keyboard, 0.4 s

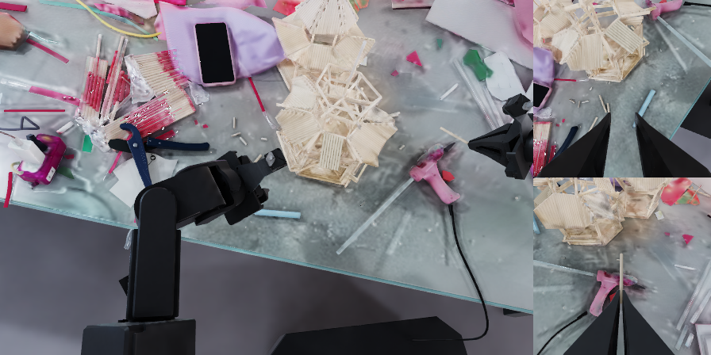R 427 580 355, -54 72 44, 59 -5 81, 3. L 17 590 270, 50 73 46, 46 22 -86, 34. Camera 699, 5 90 43, 100 -5 0

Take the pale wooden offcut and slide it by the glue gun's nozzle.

R> d55 f47 w56 k2 e14 x3 L> a34 f42 w23 k10 q8 l5
